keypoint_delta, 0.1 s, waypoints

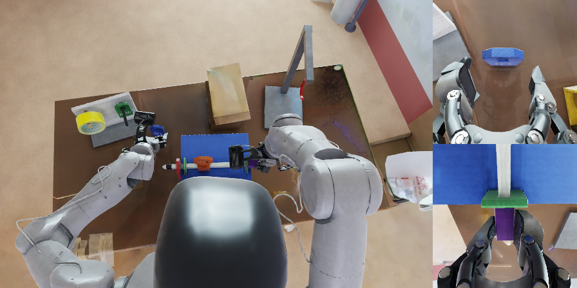R 145 1051 332, -23 97 -1, -5 0 100, 24. L -212 1157 477, 9 69 72, 99 0 -12, 71. Camera 1224, 1 93 35, 100 -1 0

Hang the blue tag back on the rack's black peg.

R501500501497500523499500476 L501505507506498500498498504
